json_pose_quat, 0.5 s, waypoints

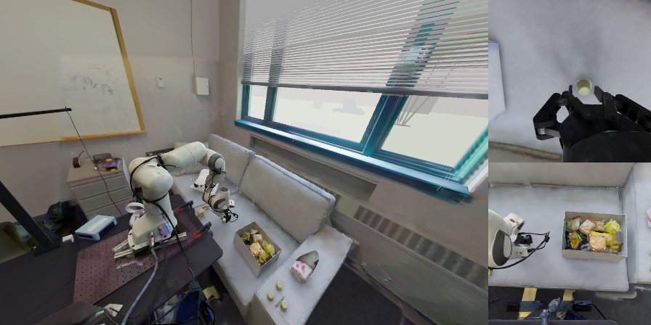R 459 74 30, 0 0 -100, -17 99 0, 54. Camera -73 -677 1075, 62 64 -45, 74 -67 6
{"arm": {"position": [0.459, 0.074, 0.030], "rotation": [0.002, 0.086, -0.996, 0.000], "gripper": 0.054}}

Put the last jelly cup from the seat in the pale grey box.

{"arm": {"position": [0.462, 0.075, 0.018], "rotation": [0.002, 0.086, -0.996, -0.004]}}
